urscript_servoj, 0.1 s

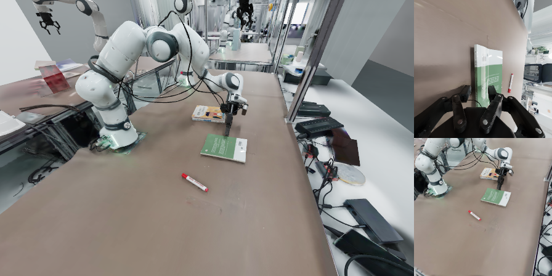R joints 26 50 9 -84 -44 98 54, 582 182 43, 0 -72 -70, 2 -70 72, 46. Camera 649 -514 580, -20 74 -64, 96 27 0
servoj([0.4581, 0.8729, 0.1505, -1.4603, -0.7683, 1.7178, 0.9479])
rq_move(75)

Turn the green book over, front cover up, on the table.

servoj([0.4491, 0.8822, 0.1471, -1.4689, -0.7749, 1.7535, 0.9554])
rq_move(76)
